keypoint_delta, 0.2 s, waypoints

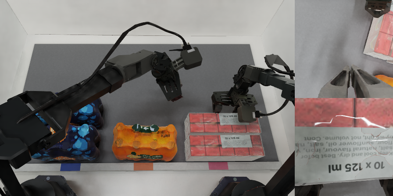R 297 784 297, -14 94 -31, -99 -15 0, 67. L 105 642 340, 48 87 12, 26 -1 -97, 0. Camera 852, 1 91 42, 100 -1 0

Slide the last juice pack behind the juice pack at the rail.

R500490514504500501495499499 L501500500511500461489500540
